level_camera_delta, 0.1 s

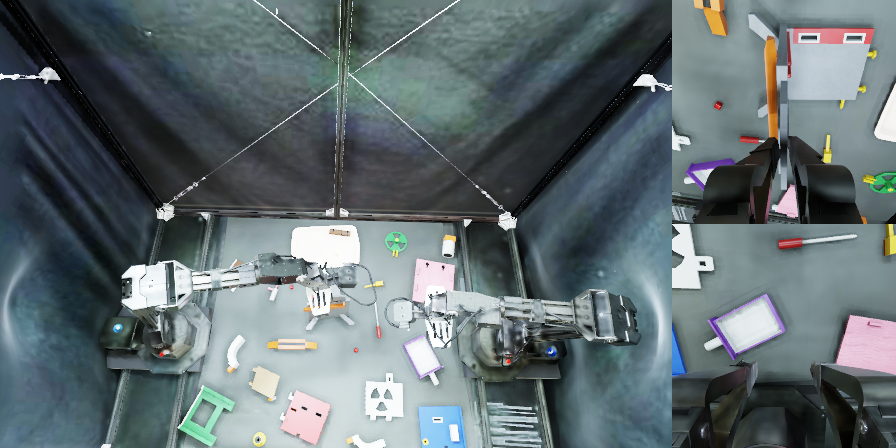R 278 1083 232, 1 100 0, 3 0 100, 44. L -1 1094 306, 34 94 -4, -12 9 99, 5. Camera 1254, 2 90 44, 100 -2 0

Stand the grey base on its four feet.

R500500500500500500501 L500489500500500500495
